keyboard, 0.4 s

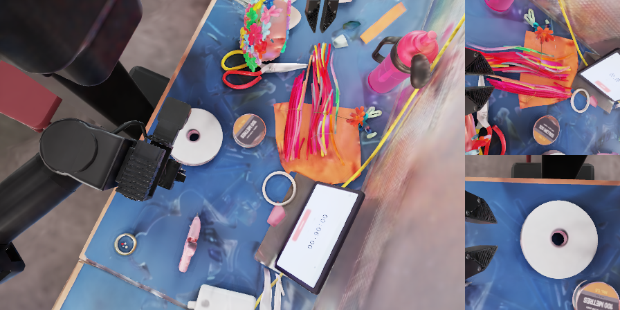R -146 756 105, -3 99 12, 92 7 -38, 29. L 195 690 426, 1 82 -57, -100 0 -1, 14. Camera 875, 0 98 18, 100 0 0

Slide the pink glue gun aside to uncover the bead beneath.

R> d11 r1 s44 i3 q2 j1 z13
